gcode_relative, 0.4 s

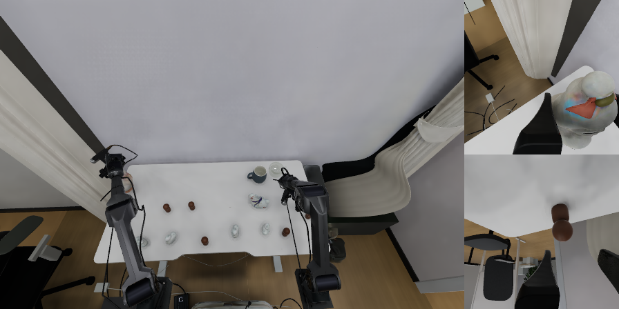R 344 -415 103, -31 -62 -72, 89 -46 1, 59. L 555 632 212, 33 53 -78, 84 -54 0, 66. Camera -54 11 1057, 63 -3 -78, -5 -100 1

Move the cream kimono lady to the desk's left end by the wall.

T1 G91 G1 X0.0 Y0.0 Z0.0 A0.0 B0.0 C0.0 S59.8
T2 G91 G1 X-0.1 Y2.1 Z-19.3 A0.0 B-0.2 C1.0 S24.4
